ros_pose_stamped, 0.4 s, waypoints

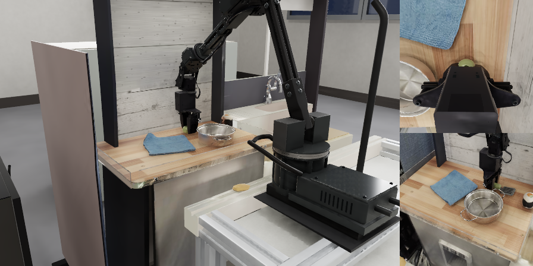R 372 -18 16, 0 -1 -100, 100 -3 0, 23. Camera -350 467 290, 77 -55 -32, -58 -81 0
pose: {position: {x: 0.3720, y: -0.0182, z: 0.0161}, orientation: {x: 0.719, y: 0.695, z: -0.002, w: 0.002}}
gripper: {position: 0.0233}

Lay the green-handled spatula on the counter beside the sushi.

pose: {position: {x: 0.3718, y: -0.0254, z: 0.0161}, orientation: {x: 0.722, y: 0.692, z: -0.001, w: 0.002}}
gripper: {position: 0.0000}
